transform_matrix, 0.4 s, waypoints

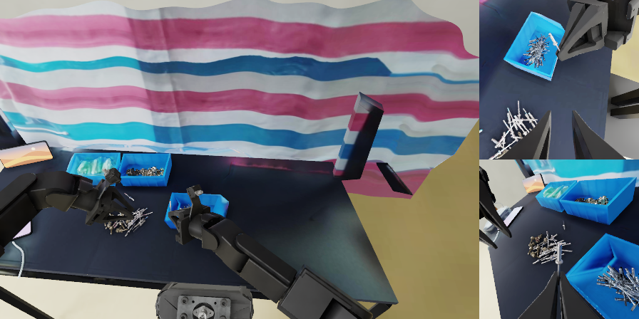R 427 146 92, 46 81 -37, 68 -59 -43, 2. L 411 250 123, 5 -76 -65, -94 -25 22, 21. Camera 4 -29 883, 62 1 -79, 5 -100 3
right matrix: 0.566 0.683 0.460 0.427 0.057 -0.590 0.805 0.146 0.822 -0.430 -0.373 0.092; gripper: 0.002
left matrix: 0.331 -0.943 0.046 0.411 -0.602 -0.248 -0.759 0.250 0.727 0.223 -0.650 0.123; gripper: 0.021

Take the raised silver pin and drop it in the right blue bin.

right matrix: 0.536 0.706 0.463 0.457 0.236 -0.652 0.720 0.098 0.811 -0.276 -0.516 0.080; gripper: 0.000
left matrix: 0.005 -0.998 -0.067 0.442 -0.841 0.032 -0.541 0.280 0.541 0.059 -0.839 0.100; gripper: 0.022
